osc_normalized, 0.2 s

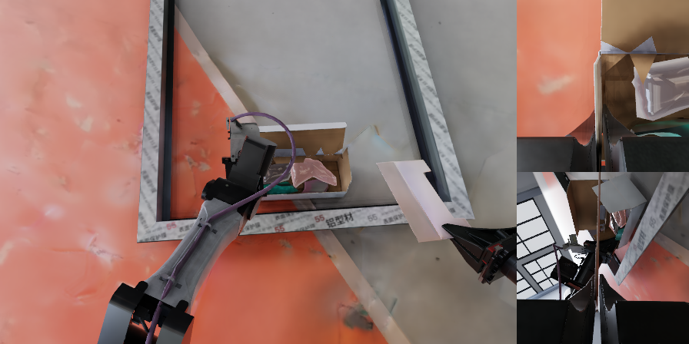R 365 -313 200, 79 39 -47, -49 -6 -87, 2. L 512 44 34, 61 2 -80, 6 -100 2, 2. Camera 222 16 810, 38 0 -93, 0 -100 0

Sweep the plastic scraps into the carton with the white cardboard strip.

[0.078, -0.009, -0.162, -0.007, -0.060, -0.006, 1.00, -0.001, -0.002, -0.004, 0.000, 0.000, 0.000, 0.99]
